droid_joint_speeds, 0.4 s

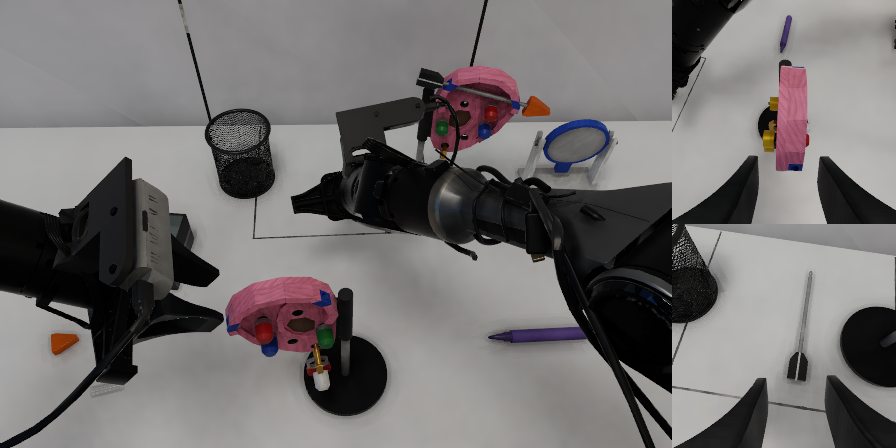R joints 39 127 -87 -50 25 67, 481 -20 86, 67 11 -73, 20 -98 3, 36. L joints -7 76 -49 -51 60 93, 245 114 223, 15 -71 -69, -98 -21 0, 38. Camera 2 0 623, 62 0 -78, -1 -100 -1

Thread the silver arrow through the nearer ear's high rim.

[0.01, 0.22, -0.17, -0.25, 0.07, 0.42, 0.69, -0.01, 0.02, -0.01, -0.01, 0.01, 0.03, 0.63]
